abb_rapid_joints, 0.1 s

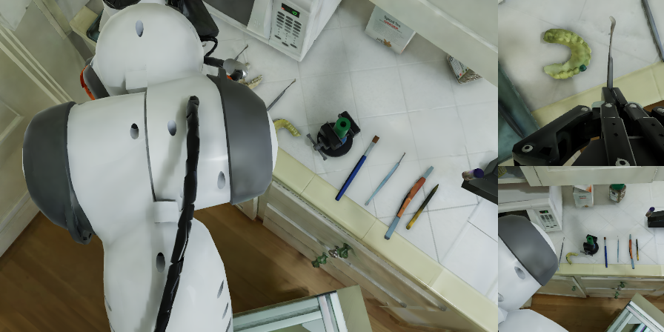R joints -12 35 7 -118 -24 160 -90, 611 -51 81, 13 -10 -99, -96 -27 -10, 5. Camera 109 -94 1107, 23 -5 -97, -23 -97 0
MoveAbsJ [-11.8,35.1,6.7,-118.1,-24.2,159.9,-89.6], vmax, fine, tool0;
g_MoveTo 5.4;

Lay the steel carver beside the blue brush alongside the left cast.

MoveAbsJ [-6.9,44.9,4.7,-102.5,-32.4,155.9,-99.0], vmax, fine, tool0;
g_MoveTo 0.0;
